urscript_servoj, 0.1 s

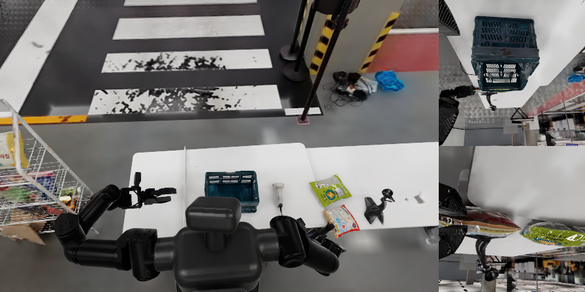R joints 6 -44 38 -61 -27 29 -57, 209 -661 24, 43 -83 -35, 16 -31 94, 13. L joints -44 74 -66 -92 118 50 -28, 369 195 278, 17 -90 -41, -2 -42 91, 93. Camera -190 -1 1524, 56 -4 -83, -8 -100 -1
servoj([0.1096, -0.7740, 0.6699, -1.0707, -0.4713, 0.5000, -0.9927]) # right
rq_move(220) # right
servoj([-0.7624, 1.2924, -1.1568, -1.6001, 2.0676, 0.8715, -0.4904]) # left
rq_move(2) # left

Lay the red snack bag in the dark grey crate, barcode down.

servoj([0.1070, -0.7716, 0.6706, -1.0655, -0.4679, 0.5006, -0.9970]) # right
rq_move(238) # right
rq_move(1) # left
